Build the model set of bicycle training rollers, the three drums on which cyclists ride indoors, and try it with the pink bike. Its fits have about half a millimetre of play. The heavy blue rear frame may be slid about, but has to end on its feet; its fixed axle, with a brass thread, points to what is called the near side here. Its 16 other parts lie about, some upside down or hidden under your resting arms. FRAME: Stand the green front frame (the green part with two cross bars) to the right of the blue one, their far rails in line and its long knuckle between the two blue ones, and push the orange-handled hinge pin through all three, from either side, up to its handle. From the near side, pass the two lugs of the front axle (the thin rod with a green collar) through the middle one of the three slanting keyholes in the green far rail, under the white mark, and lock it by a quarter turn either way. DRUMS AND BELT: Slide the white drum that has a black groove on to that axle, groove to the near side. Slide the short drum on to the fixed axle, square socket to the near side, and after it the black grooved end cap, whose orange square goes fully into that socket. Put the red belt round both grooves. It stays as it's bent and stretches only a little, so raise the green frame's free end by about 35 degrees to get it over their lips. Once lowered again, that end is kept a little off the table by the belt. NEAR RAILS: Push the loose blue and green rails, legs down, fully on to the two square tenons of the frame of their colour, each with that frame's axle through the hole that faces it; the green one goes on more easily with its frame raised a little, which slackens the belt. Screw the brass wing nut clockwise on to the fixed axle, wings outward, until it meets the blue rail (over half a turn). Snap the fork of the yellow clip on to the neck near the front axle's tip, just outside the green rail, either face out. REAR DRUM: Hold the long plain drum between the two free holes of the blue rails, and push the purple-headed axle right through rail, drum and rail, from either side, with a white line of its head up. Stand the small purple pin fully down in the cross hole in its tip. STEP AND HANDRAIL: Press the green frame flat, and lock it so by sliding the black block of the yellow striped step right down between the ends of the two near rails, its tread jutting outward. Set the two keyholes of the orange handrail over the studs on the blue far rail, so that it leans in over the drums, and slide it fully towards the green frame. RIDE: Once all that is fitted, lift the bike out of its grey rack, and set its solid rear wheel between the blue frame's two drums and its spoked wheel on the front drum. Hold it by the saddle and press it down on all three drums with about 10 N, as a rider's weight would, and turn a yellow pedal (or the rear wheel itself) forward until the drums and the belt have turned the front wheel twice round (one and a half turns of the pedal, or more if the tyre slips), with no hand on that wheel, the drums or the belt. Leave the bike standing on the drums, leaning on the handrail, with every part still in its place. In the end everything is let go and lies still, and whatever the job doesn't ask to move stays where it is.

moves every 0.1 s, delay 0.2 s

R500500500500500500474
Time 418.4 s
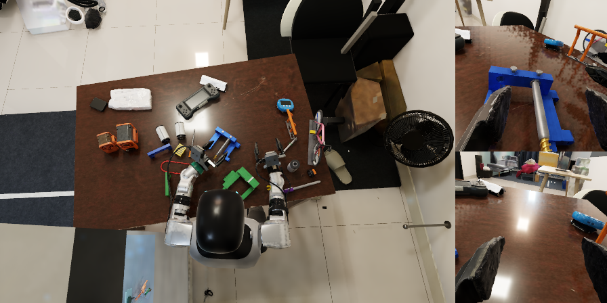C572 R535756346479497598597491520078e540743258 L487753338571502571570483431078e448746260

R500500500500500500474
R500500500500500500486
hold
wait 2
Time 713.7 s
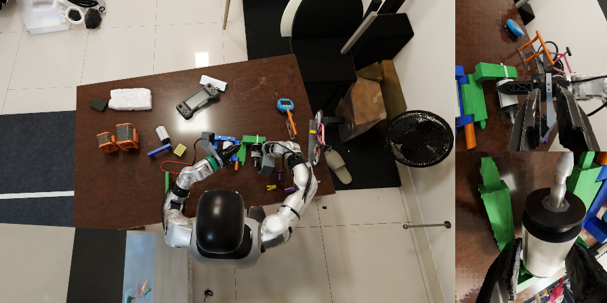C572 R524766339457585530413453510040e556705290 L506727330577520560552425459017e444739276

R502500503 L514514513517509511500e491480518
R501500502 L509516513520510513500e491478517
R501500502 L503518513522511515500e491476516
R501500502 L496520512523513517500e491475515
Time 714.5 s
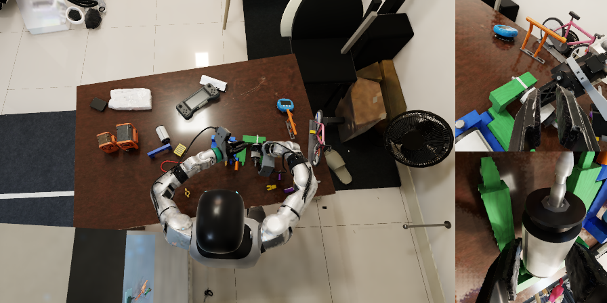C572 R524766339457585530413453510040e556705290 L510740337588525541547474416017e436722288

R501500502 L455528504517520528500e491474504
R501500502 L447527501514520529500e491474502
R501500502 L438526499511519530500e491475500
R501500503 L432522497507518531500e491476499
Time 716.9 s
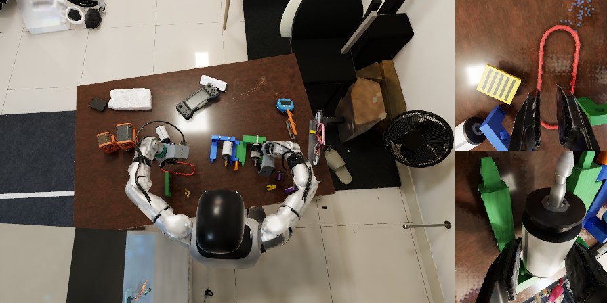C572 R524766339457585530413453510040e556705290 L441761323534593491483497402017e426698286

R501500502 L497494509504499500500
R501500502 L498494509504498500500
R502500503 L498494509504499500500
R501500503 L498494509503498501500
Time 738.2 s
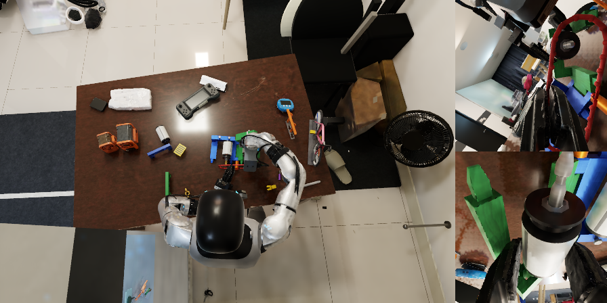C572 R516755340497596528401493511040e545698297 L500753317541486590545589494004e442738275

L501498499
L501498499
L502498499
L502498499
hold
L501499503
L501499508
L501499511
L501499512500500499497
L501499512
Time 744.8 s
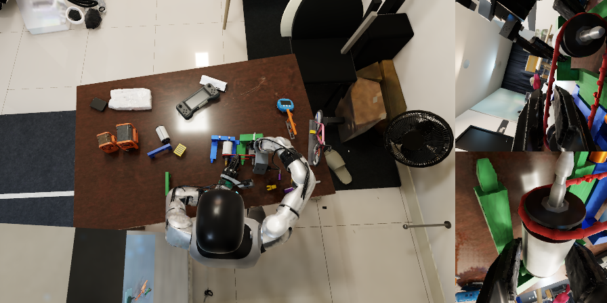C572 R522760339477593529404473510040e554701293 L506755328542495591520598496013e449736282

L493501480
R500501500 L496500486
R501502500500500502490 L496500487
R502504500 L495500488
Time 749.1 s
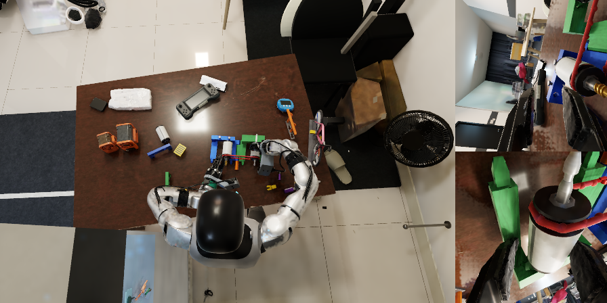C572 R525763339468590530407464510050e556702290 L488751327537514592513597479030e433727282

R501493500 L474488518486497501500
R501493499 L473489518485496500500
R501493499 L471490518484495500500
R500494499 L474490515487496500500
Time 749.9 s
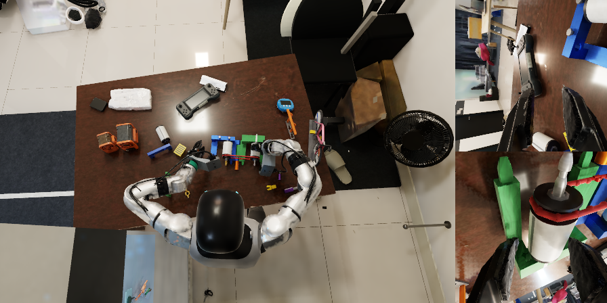C572 R526760338468590530407464511050e558701289 L467745338526548583510585448030e421706280

R501493499 L470493513485493498500
R501492499 L462491516482491498500
R501491499 L461493514481491497500
R501491498 L462493513482490496500
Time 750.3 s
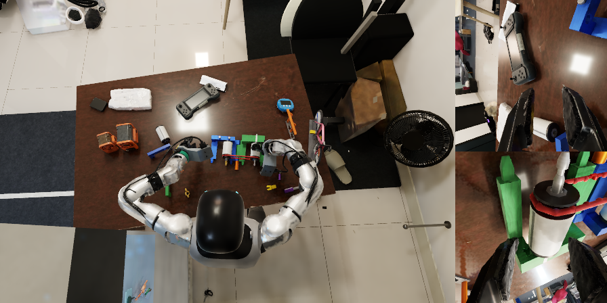C572 R527759337468590530407464511050e559700289 L458744342521564574513573433030e420700278

R501491498 L461494511482489496500
R500492498 L461497509482489496500
R500491499 L460499507482490497500
R500491498 L457501503482490497500
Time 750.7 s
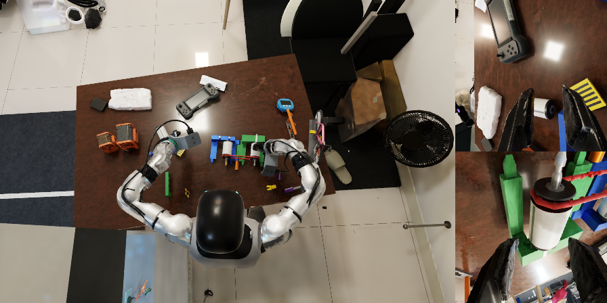C572 R528756336468590530407464511050e561698288 L444744346516582556523552418030e421697280

R501491498 L456503500482490496500
R500492498 L458507494484490496500
R500492499 L460510489486490496500
R500494499 L474505492493493497500
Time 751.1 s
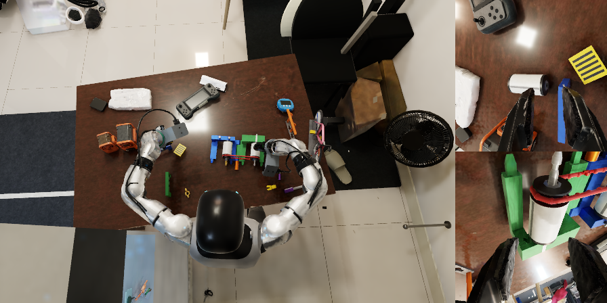C572 R529754336468590530407464511050e561697287 L433747345514592538531532411030e423697283

R500494499 L479506492495495497500
R500494499 L482507491496496497500
R500494499 L480508490496495498500
R500495500 L488503494498496498500
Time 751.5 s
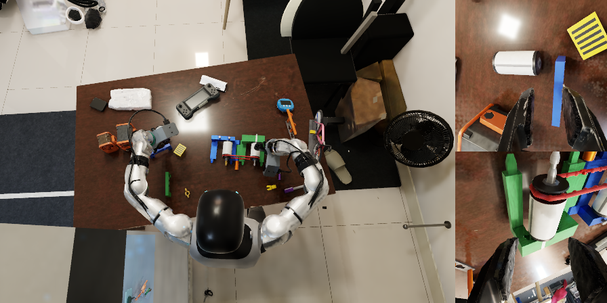C572 R529752335468590530407464510050e562696286 L423753341513596526537519409030e424699285

R499495500 L490502496499496498500
R500496500 L491502496499496497500
R500496500 L490502496498496497500
R500496500 L492500497499497497500
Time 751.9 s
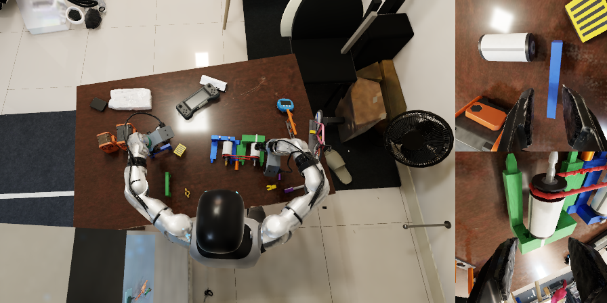C572 R529751335468590530407464510050e562695286 L419756338512597522539515409030e424701284

R499496500 L492500498500497498500
R499496500 L492500497500497498500
R499496500 L492499498500496498500
R500496500 L493500498500496497500
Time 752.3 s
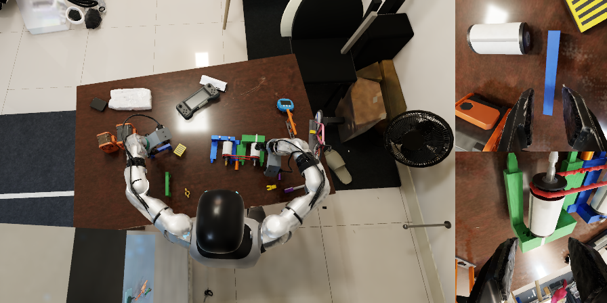C572 R530751335468590530407464510050e562695286 L418757336513597519540512409030e425702285

R500497500 L494498500500497498500
R499497500 L496496501501497498500
R499498500 L497495502502497498500
R499498500 L497494502502497498500
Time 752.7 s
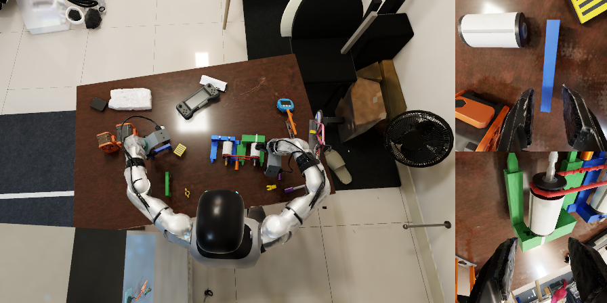C572 R530750335468590530407464510050e563695286 L416759335514598517541510409030e425703285

R499497501 L497495503502497498500
R499498501 L497495503502497499500
R499498501 L497494503502497499500
R499498501 L497494503502497499500
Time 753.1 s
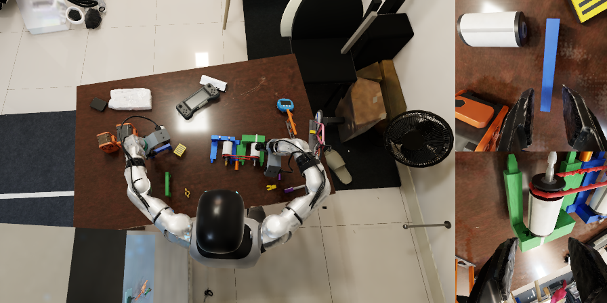C572 R530750335468590529407464510050e563695286 L416759335514598516541509409030e425703285

R499498501 L496494503503497499500
R499498501 L496494503503497499500
R499498500 L498494503502498498500
R499498500 L498495502502497498500
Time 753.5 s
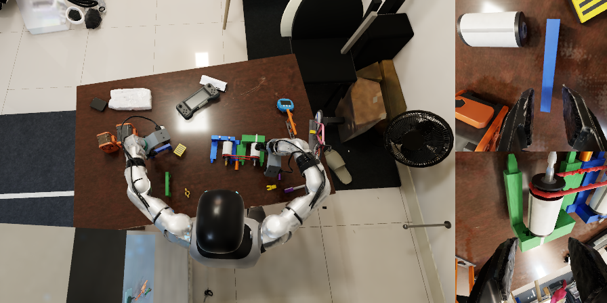C572 R530750335468590529407464510050e563695286 L416759335513598517541510409030e425703285

R499498501 L497494502502497498500
L497494503502497498500
L498495503502497498500
R498499500 L497494503503497498500
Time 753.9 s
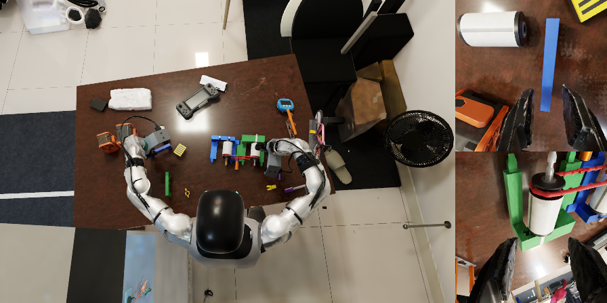C572 R530750335468590530407464510050e563695286 L416759335514598516541510409030e425703285

L498494503503498499500
L498494503502497498500
L498495503502497498500
L496494503502497499500
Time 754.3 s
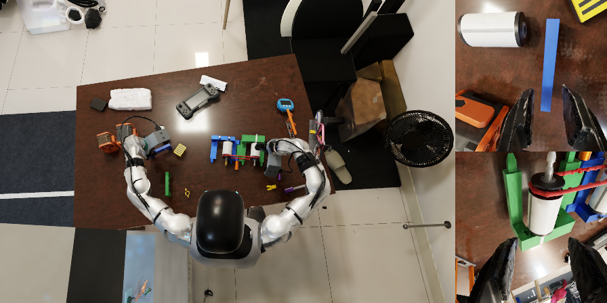C572 R530750335468590530407464510050e563695286 L416759335514598517541510409030e425703285

L497494503503497499500
L497494503502497499500
L498494503502497498500
L497494503502497498500
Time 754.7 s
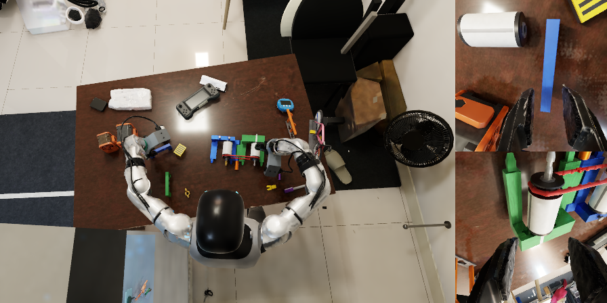C572 R530750335468590530408463511050e563695286 L416759335514598517541510409030e425703285

L497494503502498498500
L497494503503498498500
L497494503503497499500
L498494503502497499500
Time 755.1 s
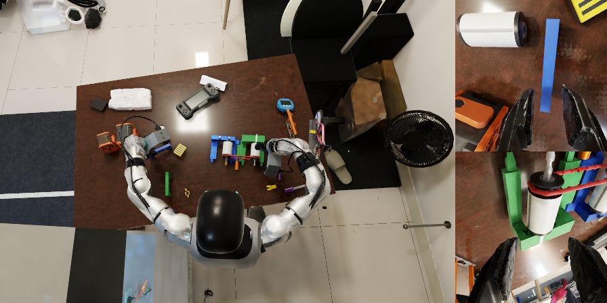C572 R529750335468590530408463510050e563695286 L416759335514598516541509409030e425703285

L498495503502497498500
L497494503502497498500
L497494503503497498500
L498494503502498498500
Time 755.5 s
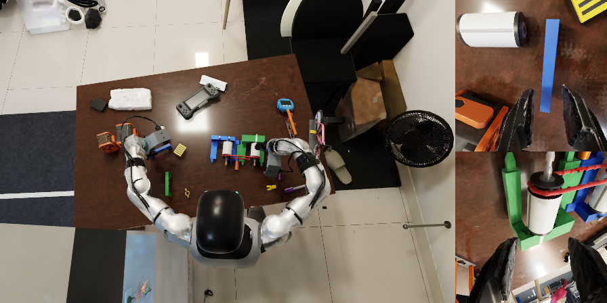C572 R529750335468590530408463510050e563695286 L416759335514598516541510409030e425703285

L498494503502498498500
L497494503502497499500
L497494503503497499500
L498494503503497499500
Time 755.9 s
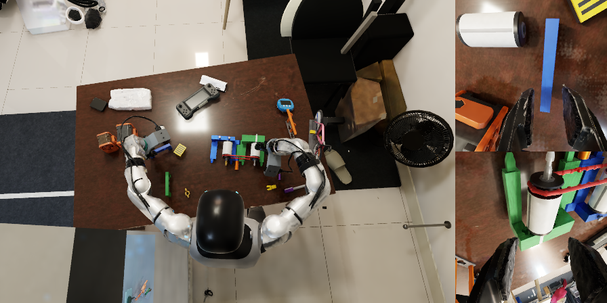C572 R529750335468590530408463510050e563695286 L416759335514598516541509409030e425703285

L497494503503497499500
L497494503502497498500
L497494503502497498500
L496494503502497498500
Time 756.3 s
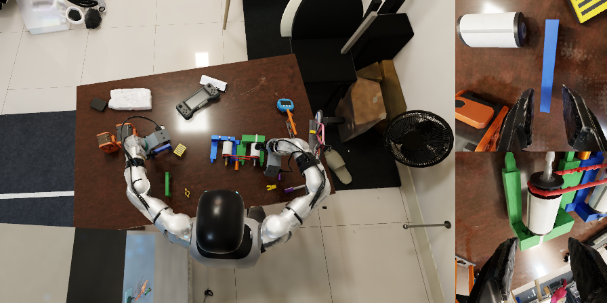C572 R529750335468590530408463510050e563695286 L416759335514598517541510409030e425703285

L497494503502497498500
L497494503502497499500
L498494503502497499500
L498494503503498498500
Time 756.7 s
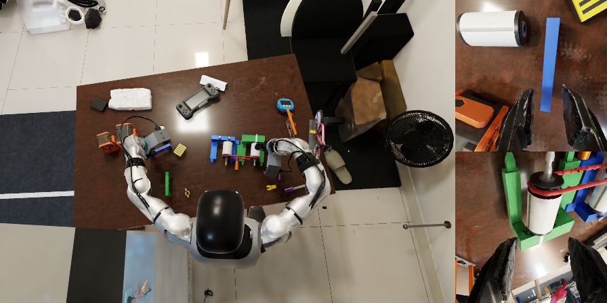C572 R529750335468590530408463510050e563695286 L416759335514598516541509409030e425703285

L497493503503497499500
L497493504503497499500
L498494503502497498500
L497494504502497498500
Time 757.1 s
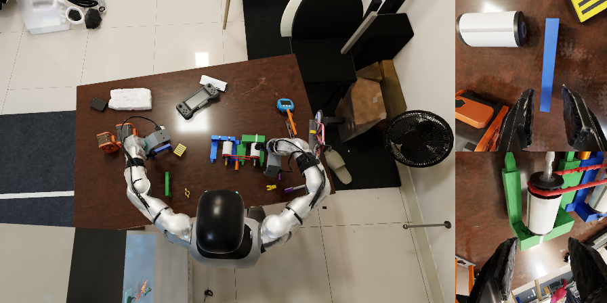C572 R529750335468590530408463510050e563695286 L416759335513598516541510409030e425703285

L497494504503498498500
L498494504503498498500
L498493503503498498500
L498494503502497498500
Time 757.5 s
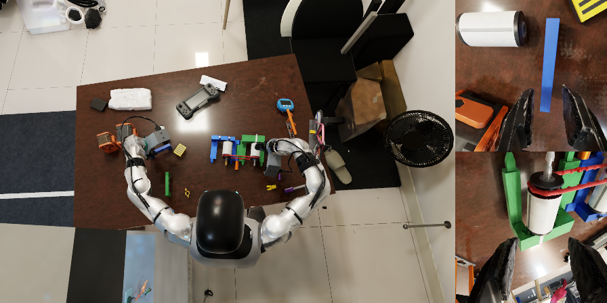C572 R529750335468590530408463510050e563695286 L416759335514598516541510409030e425703285

L498494503502497498500
L497494503502497499500
L497493503503497499500
L497494503503497499500
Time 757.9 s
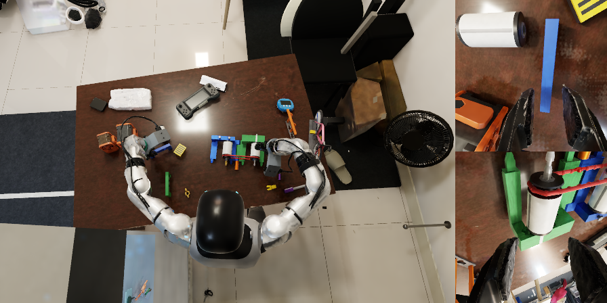C572 R529750335468590530408463510050e563695286 L416759335514598516541509409030e425703285

L497494504502497498500
L497494504502497498500
L496493503502497498500
L497493503503497499500
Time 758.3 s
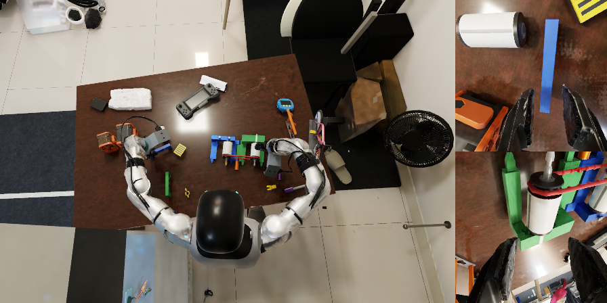C572 R529750335468590530408463510050e563695286 L416759335514598516541509409030e425703285

L497493503503497499500
L498494504503497499500
L498494504502497498500
L497493503502497498500
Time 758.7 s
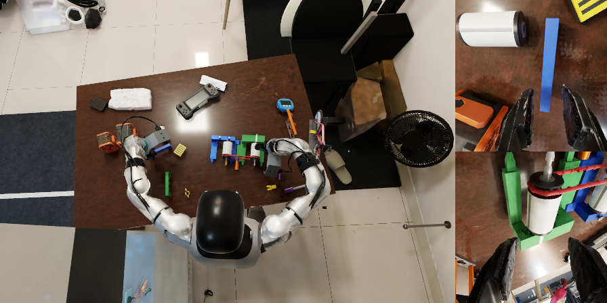C572 R529750335468590530408463510050e563695286 L416759335514598516541510409030e425703285

L497493503502498498500
L497493503503498499500
L497493504503497499500
L498494504503497499500
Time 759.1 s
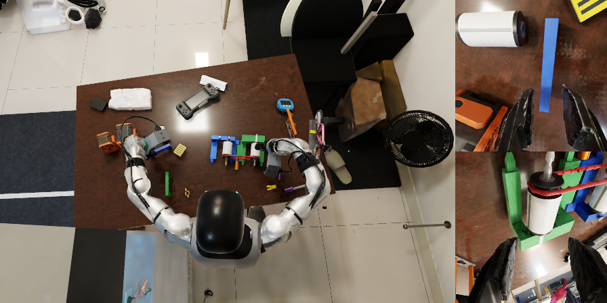C572 R529750335468590530408463510050e563695286 L416759335514598516541509409030e425703285

L497494504503497498500
L498494504502498498500
L497494503502497498500
L498494503502497498500
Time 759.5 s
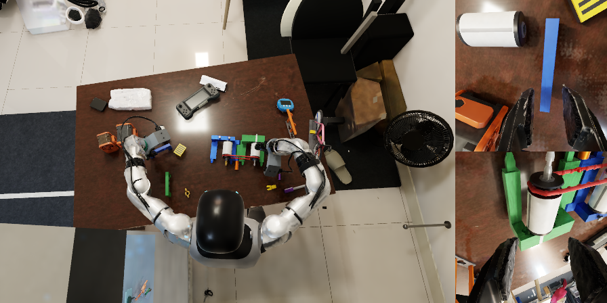C572 R529750335468590530408463510050e563695286 L416759335514598516541510409030e425703285

L498493503503497499500
L498493504503497499500
L498494504503498498500
L497494504502497498500
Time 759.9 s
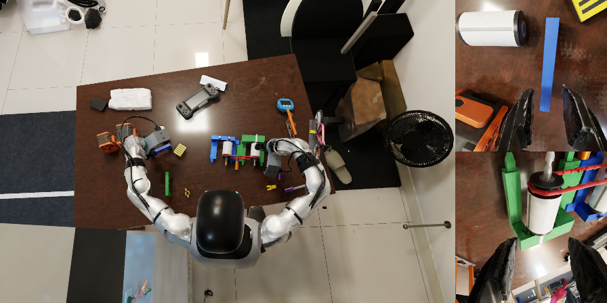C572 R529750335468590530408463510050e563695286 L416759335513598516541510409030e425703285

L497493503502497498500
L498494503502497498500
L498493504503498499500
L498493504503498499500
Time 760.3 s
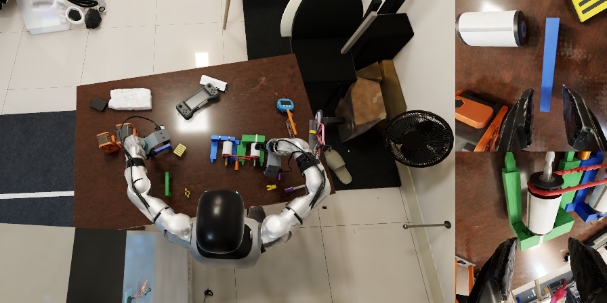C572 R529750335468590530408463510050e563695286 L416759335514598516541509409030e425703285

L498494504503498498500
L497494503502497498500
L496493503502497499500
L498494503502497499500
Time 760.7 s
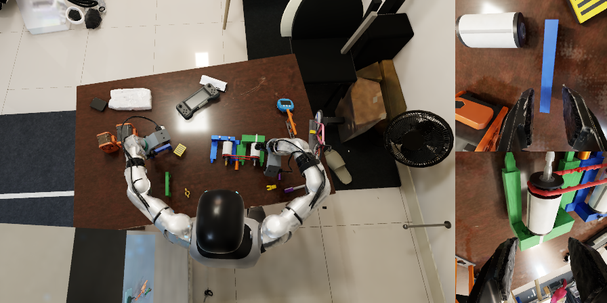C572 R529750335468590530408463510050e563695286 L416759335514598516541510409030e425703285

L498494504503497499500
L497500504503497499500
L497504503502496498500
L497506503502496498500
